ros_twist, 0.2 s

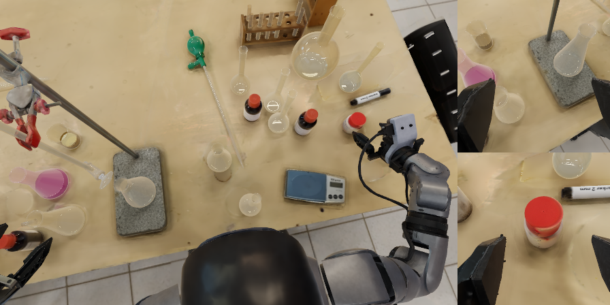R 262 -373 69, 81 11 -58, 12 -99 -2, 69. L 157 353 230, 71 -37 -60, -45 -89 2, 80. Camera 103 17 691, 27 -5 -96, -20 -98 0

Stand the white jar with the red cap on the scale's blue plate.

right_twist: {linear: {x: 0.004, y: 0.002, z: -0.008}, angular: {x: 0.00, y: 0.00, z: 0.00}}
right_gripper: {position: 0.068}
left_twist: {linear: {x: 0.000, y: 0.000, z: 0.000}, angular: {x: 0.00, y: 0.00, z: 0.00}}
left_gripper: {position: 0.080}
